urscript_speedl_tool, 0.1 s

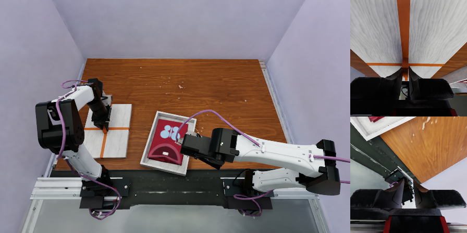R 169 681 206, 8 95 31, 47 -31 83, 26. L -327 812 391, 0 100 -2, 100 0 2, 14. Camera 844, 1 87 49, 100 -2 0

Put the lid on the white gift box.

speedl(in_tool([-0.072, 0.048, 0.017, 0.40, -0.14, 0.16]), a=5) # right
rq_move(177) # right
speedl(in_tool([0.000, 0.000, 0.000, 0.00, 0.00, 0.00]), a=5) # left
rq_move(255) # left
